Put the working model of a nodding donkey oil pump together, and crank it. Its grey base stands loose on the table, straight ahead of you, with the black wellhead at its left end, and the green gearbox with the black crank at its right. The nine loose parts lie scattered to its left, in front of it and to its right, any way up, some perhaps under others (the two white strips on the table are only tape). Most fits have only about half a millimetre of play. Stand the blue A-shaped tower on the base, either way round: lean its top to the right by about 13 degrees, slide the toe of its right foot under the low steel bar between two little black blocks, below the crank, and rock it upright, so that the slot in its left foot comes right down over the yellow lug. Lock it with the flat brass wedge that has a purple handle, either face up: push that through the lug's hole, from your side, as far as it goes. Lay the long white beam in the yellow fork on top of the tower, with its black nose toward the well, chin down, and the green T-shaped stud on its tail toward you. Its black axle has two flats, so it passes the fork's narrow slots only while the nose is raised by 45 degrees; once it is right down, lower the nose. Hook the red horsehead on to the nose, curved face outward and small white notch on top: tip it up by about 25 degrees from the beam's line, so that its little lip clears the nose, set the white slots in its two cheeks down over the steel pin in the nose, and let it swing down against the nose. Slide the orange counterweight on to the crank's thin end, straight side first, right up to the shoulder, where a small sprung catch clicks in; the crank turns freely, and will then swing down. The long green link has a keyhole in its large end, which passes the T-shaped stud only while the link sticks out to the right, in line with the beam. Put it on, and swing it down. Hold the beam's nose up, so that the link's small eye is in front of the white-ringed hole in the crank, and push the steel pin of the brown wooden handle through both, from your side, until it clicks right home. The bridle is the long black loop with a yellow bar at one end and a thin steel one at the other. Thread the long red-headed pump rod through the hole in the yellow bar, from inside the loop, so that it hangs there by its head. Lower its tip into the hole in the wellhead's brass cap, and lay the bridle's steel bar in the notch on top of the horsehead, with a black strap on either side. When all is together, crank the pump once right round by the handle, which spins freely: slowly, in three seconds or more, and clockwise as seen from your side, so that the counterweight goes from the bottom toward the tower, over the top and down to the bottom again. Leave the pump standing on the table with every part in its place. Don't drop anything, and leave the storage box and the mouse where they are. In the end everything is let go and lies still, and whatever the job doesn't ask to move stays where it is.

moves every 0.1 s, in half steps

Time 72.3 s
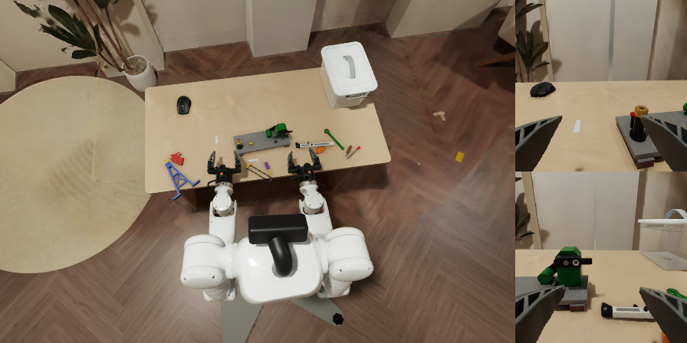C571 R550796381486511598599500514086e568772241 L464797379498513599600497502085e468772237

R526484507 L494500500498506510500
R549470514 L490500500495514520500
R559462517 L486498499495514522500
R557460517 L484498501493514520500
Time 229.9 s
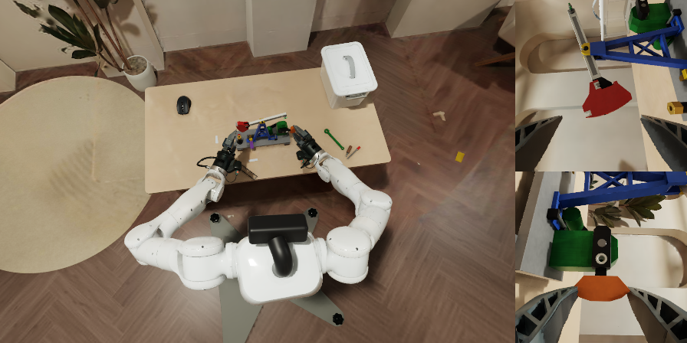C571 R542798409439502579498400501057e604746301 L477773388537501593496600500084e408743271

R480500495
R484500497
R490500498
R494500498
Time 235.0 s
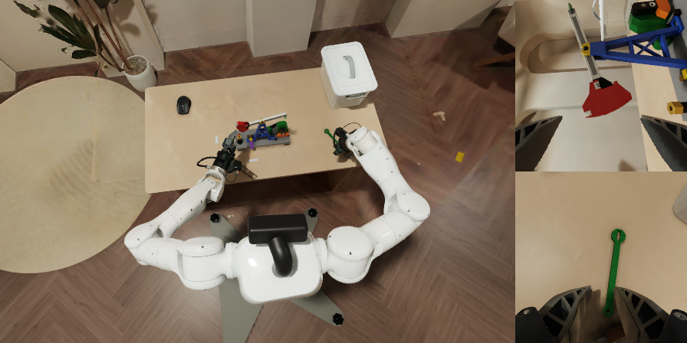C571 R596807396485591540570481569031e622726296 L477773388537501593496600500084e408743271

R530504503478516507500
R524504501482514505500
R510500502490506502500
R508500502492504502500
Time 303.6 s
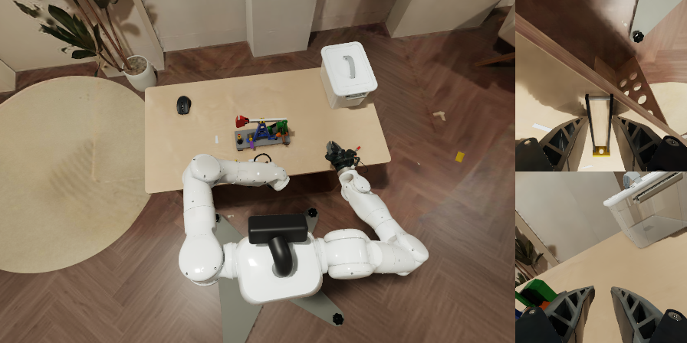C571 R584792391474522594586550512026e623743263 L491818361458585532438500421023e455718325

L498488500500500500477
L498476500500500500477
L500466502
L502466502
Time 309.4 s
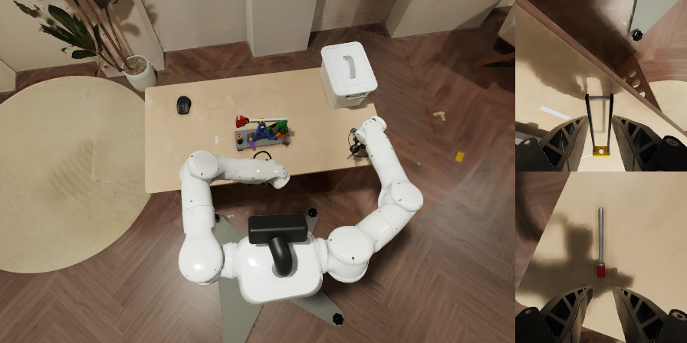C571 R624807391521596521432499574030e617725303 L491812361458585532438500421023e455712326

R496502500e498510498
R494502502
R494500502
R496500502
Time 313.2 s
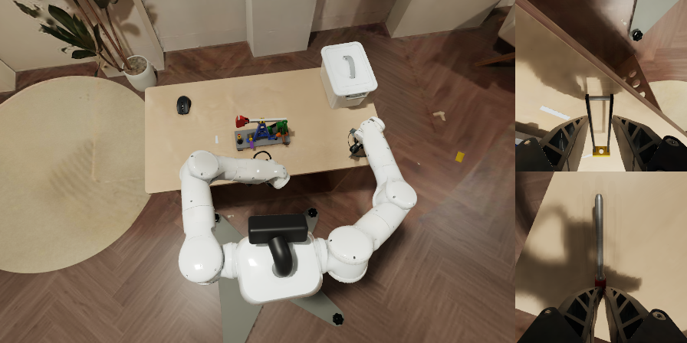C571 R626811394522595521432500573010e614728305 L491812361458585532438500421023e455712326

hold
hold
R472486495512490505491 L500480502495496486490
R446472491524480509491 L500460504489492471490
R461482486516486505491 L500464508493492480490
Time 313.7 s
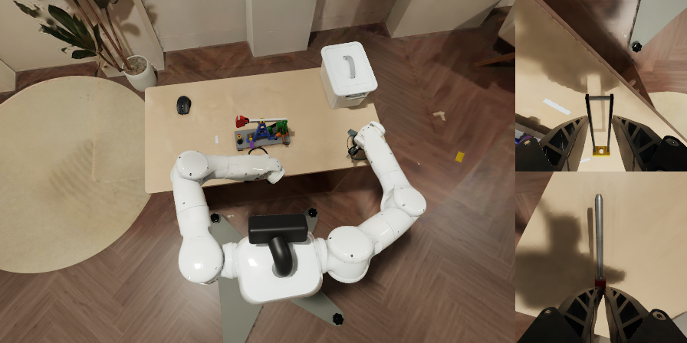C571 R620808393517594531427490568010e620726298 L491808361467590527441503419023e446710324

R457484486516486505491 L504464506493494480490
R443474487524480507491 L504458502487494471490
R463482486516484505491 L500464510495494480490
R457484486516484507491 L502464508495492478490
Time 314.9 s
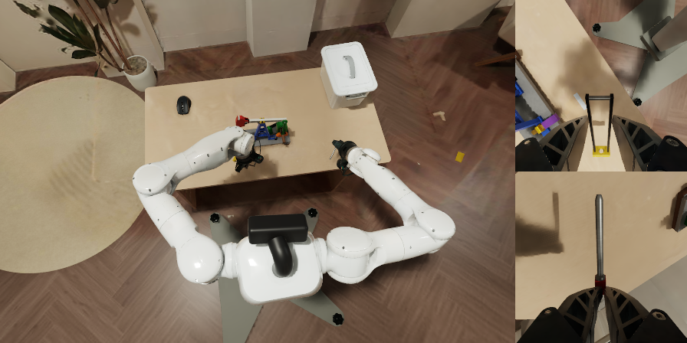C571 R593793389486572568414457528010e632716278 L491786363513599506457511410023e421708312

R461488482514486505491 L496468508493492480490
R445476483524482507491 L500460502487492471490
R461488484514486505491 L494468510493492480490
R459490482514486507491 L496468510493492480490
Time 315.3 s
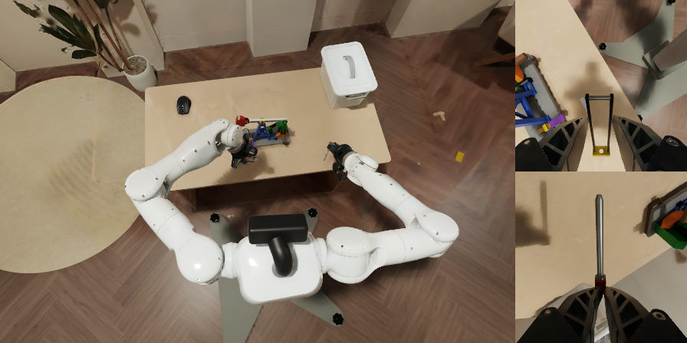C571 R585789387477563574414452515010e633714276 L491780364526596502462512408024e417708309

R449474486524480509491 L502458504487492471490
R461488482514486505491 L494468510493492482490
R463488484514488505491 L496468508493494480490
R445476483524482507491 L500458504487492471490
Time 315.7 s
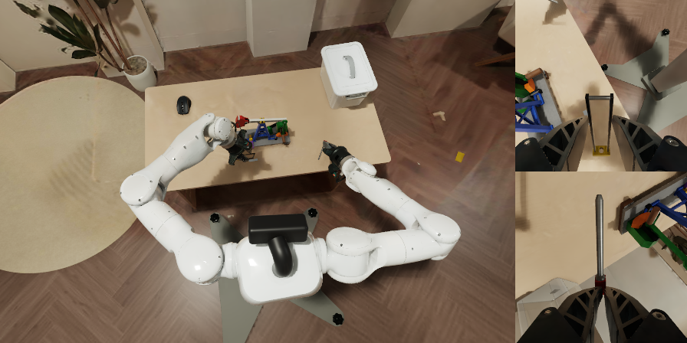C571 R574783385464548580416446495010e633713274 L492772364545589495469510406024e414709305

R461490484514486505491 L492470510493492482490e489494487
R461488484514486507491 L496470508493492480490e488494489
R445474485524480509491 L498456506489492471490
R461490484514486505491 L491468512493492482490
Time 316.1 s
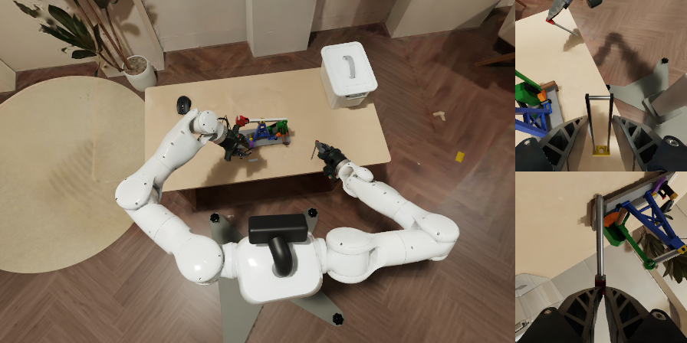C571 R566778383454535581420444479010e633714274 L492765364558581492475509404024e411708303

R461488484514486507491 L494470508493492482490
R445474485524480509491 L500456504487492471490
R461490488516486505491 L494470508491494480490
R463490488514488505491 L494472510493492480490
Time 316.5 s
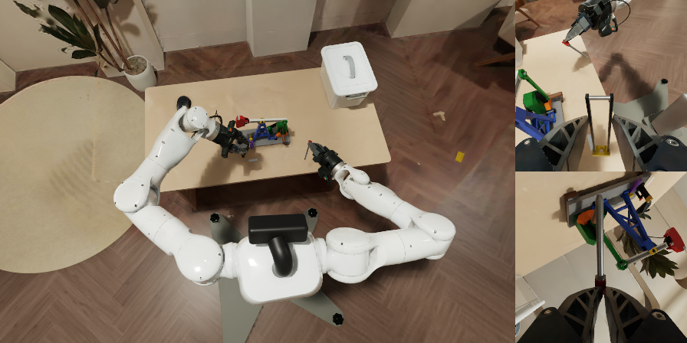C571 R557773381443522579426445462010e632717275 L492757366571569490481506402024e410710301

R447476483524482509491 L498456506489490471490
R459486486516486507491e494528502 L494470508493492482490
R463490488514486505491e492530502 L496470506491494482490
R449472488524482509491 L498456504487494471490
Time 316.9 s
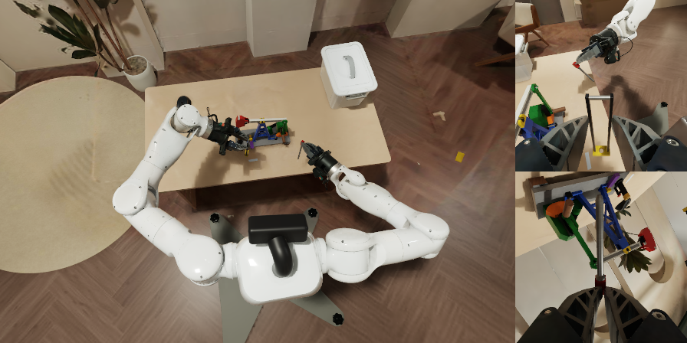C571 R547768378433507574434448445010e631722276 L492749366583555489486501401024e409711299

R462482490516488507491 L494472508493494480490
R462484490516488507491 L494494506498496494490
R449474488524480507491
R460482492516486507491 Le498486500
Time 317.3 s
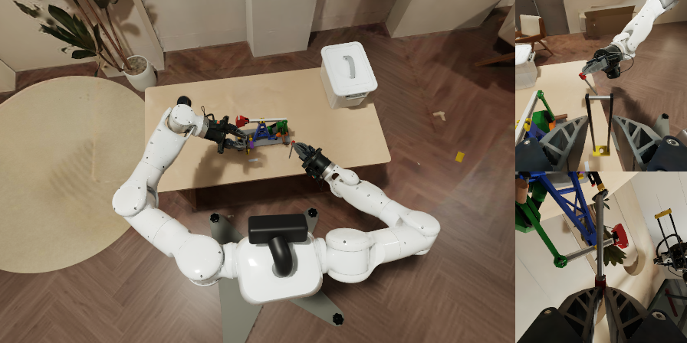C571 R538764375425494566444453432010e628728279 L491747367586550490489500401024e408712299

R464482494518488507491 Le498486502
R447472485526482509491
R460480490516488507491
R464480492516488505491
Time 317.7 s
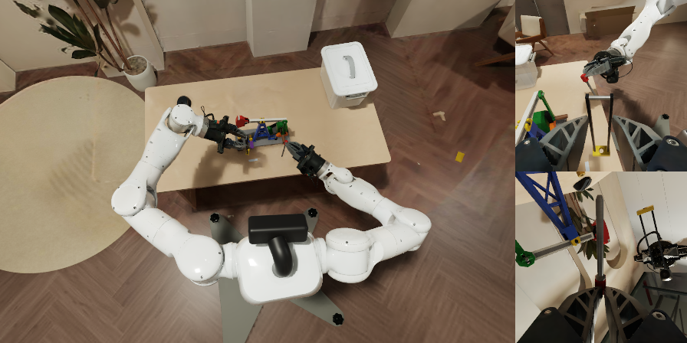C571 R530760373420483558452460422010e625733282 L491747367586550490489500401024e408711299

R449472488524480507491
R460480492518486507491
R462480494518488507491
R449472488524482507491
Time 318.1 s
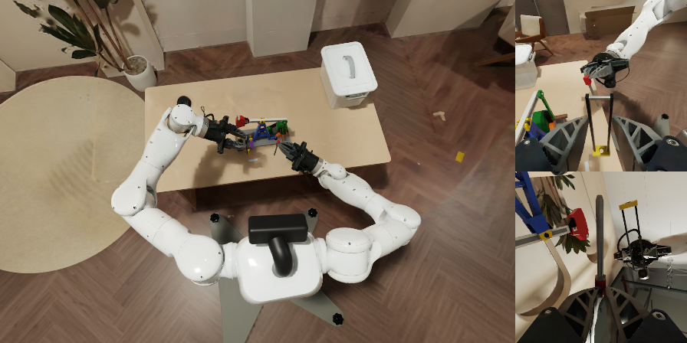C571 R520754370414470543465471411010e620738287 L491747367586550490489500401024e408710299

R460478492518486507491
R464478494518488507491
R448472490524482507491 Le500486502
R460478492518486507491 Le500486502
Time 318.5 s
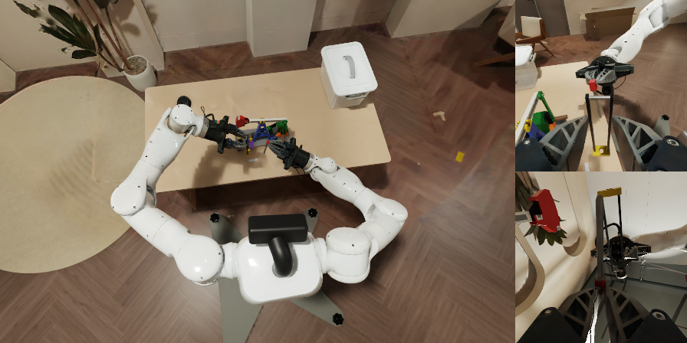C571 R512750368412462529477482404010e613743293 L491747367586549490489500401024e408710299

R468482496516490505491
R460482492518488505491
R454476490518486507491
R476488497510492504491
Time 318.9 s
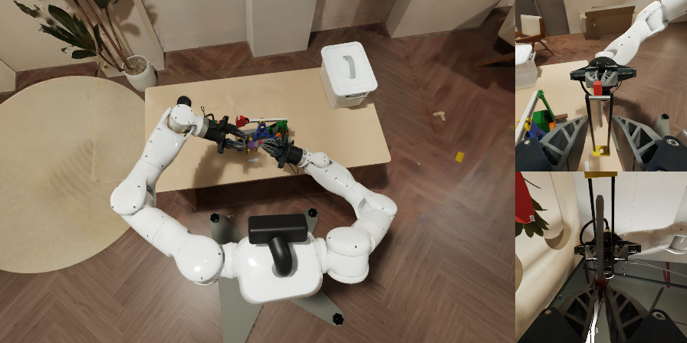C571 R504745366412455516486493401010e606746298 L491747367586550490489500401024e408709299

R480496501506496502491
R478498501
R474496499504498500491
R480498499
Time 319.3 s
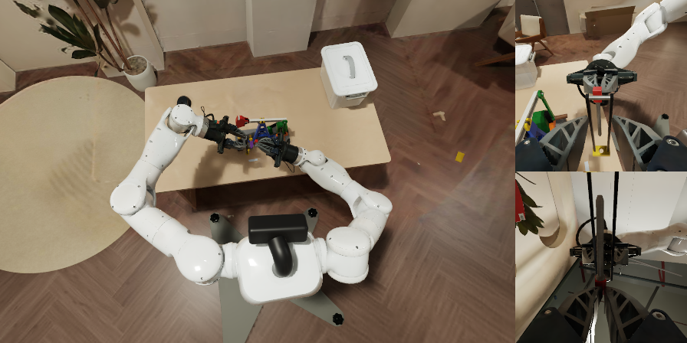C571 R500744367412454513487496401010e603747301 L491747367586550490489500401024e408709299

R482498499502498502491
R484500499e484512501
R484500499
R486500499502498500491 Le500488502
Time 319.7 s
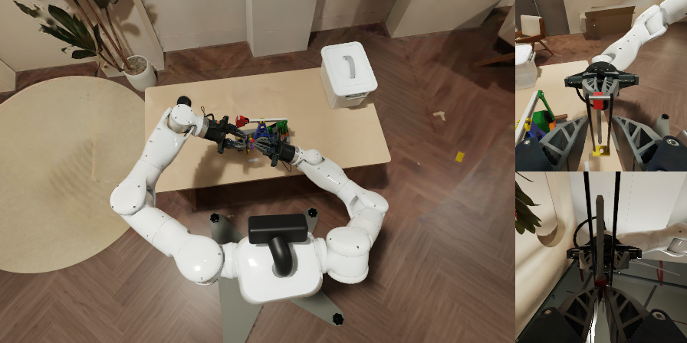C571 R497744367412453512488497401010e600749301 L491747367586550490489500401024e408708299

R488502499 Le500486502
R494500500
hold
hold
hold
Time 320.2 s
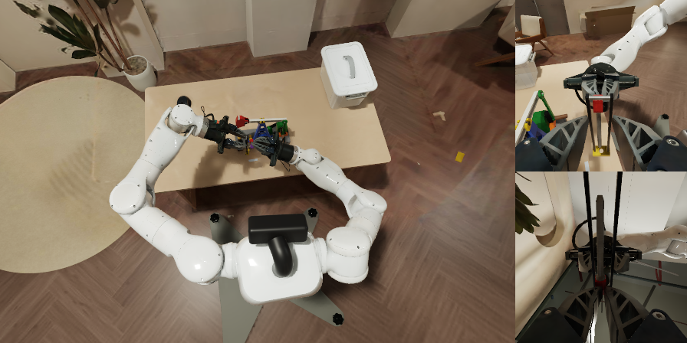C571 R496744367412453511489498401010e599749302 L491747367586550490489500401024e408707299

hold
hold
hold
hold
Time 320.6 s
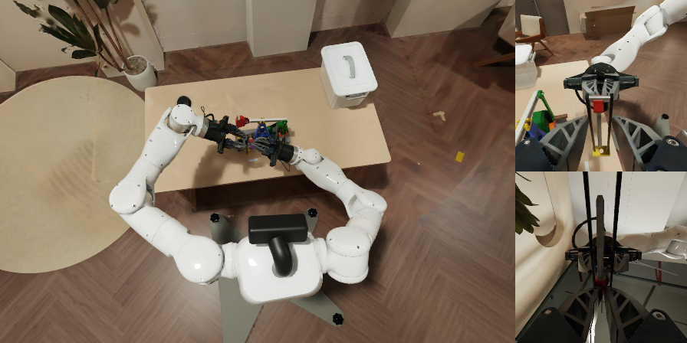C571 R496744367412453511489498401010e599749302 L491747367586550490489500401024e408707299

R500506498
R500512496500502498491
R500514496
R500514498
R500514500
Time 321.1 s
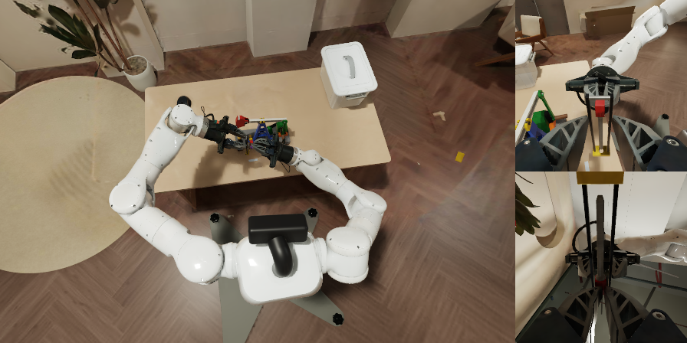C571 R496746367412454511488498401010e599749302 L491747367586550490489500401024e408707299

R498514500
R498514500
R498516500
R498514500
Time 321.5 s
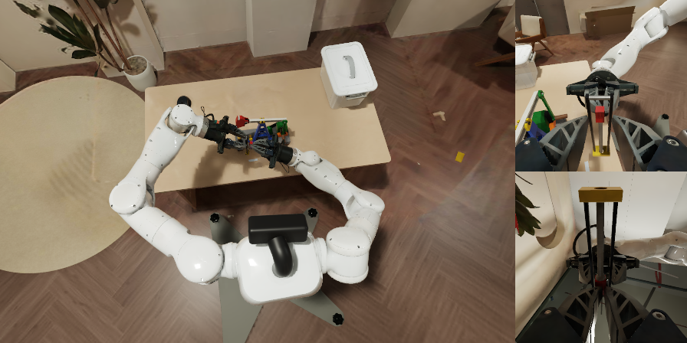C571 R495749367412454511488498401010e598750302 L491747367586550490489500401024e408707299

R498514500
R498516500
R498516500
R498514500
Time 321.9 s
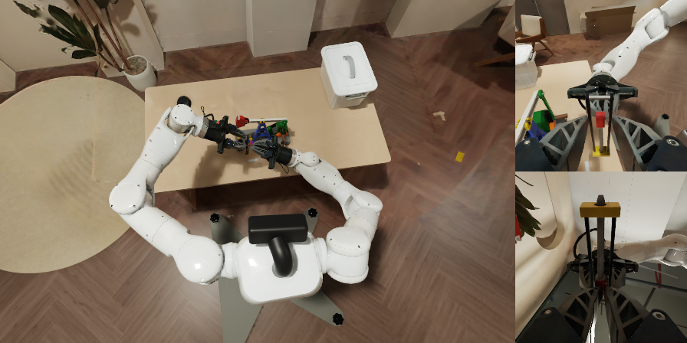C571 R495751367412454511488498401010e596751302 L491747367586550490489500401024e408707299

R498514500
R498514500
R498514500
R498516500
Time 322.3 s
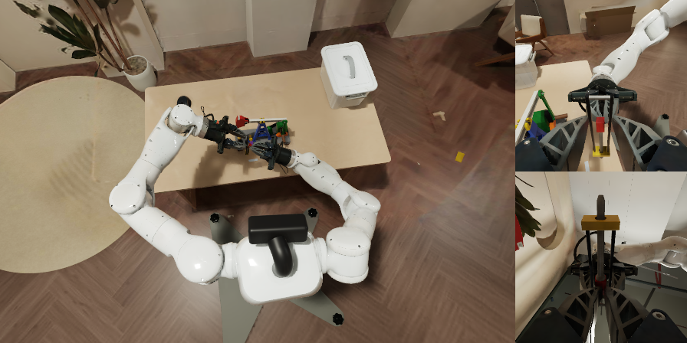C571 R494753367412454511488498401010e595752302 L491747367586550490489500401024e408707299

R498514500
R498514500
R498514500
R498514500
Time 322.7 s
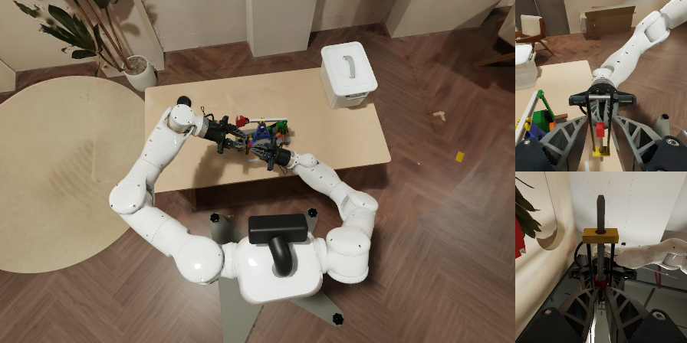C571 R494756367412454511488498401010e593753302 L491747367586550490489500401024e408707299

R498514500
R498514500
R498514500
R498514500e488514491
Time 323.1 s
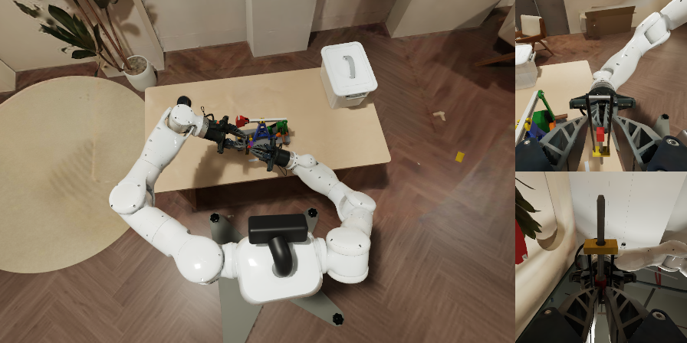C571 R493758367412454511488498401010e592754302 L491747367586550490489500401024e408707299

R498516500e486514491
R498512502
R500506500
hold
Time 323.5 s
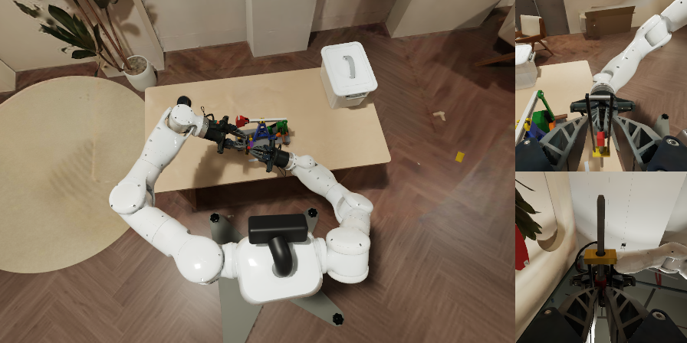C571 R493760367412454511488498401010e590755301 L491747367586550490489500401024e408707299

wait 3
R500498500500500500514
R500500500500500500508
R500500500500500500505
hold
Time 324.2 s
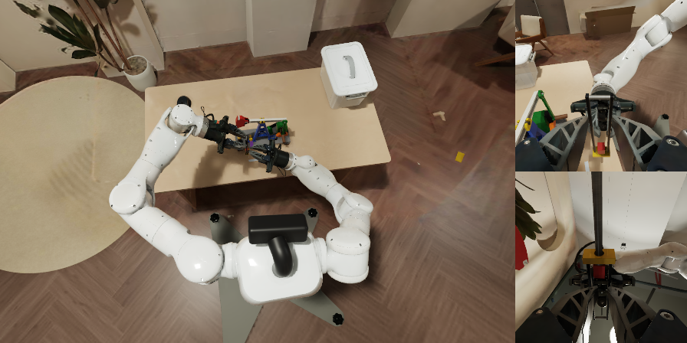C571 R493760366412454511488498401018e590756301 L491747367586550490489500401024e408707299

hold
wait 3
R516508499
R530516497
R534518500
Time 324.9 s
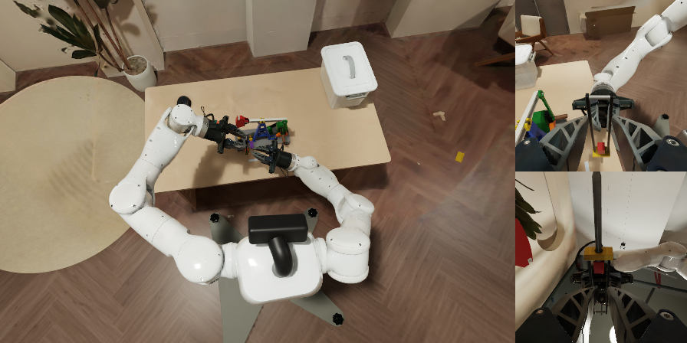C571 R496762366412454511489498401018e591756300 L491747367586550490489500401024e408707299

R518510501
R514506501
R516506499
R516510499
